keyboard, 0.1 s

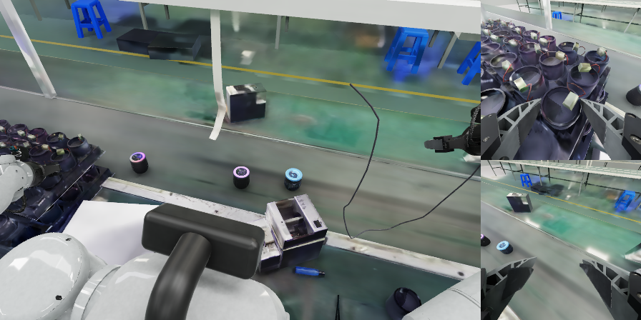R 537 489 593, -17 64 75, 97 0 23, 78. L -610 635 627, -26 64 72, 94 0 35, 62. Camera 774, 0 68 73, 100 0 0

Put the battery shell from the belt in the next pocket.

L> x35
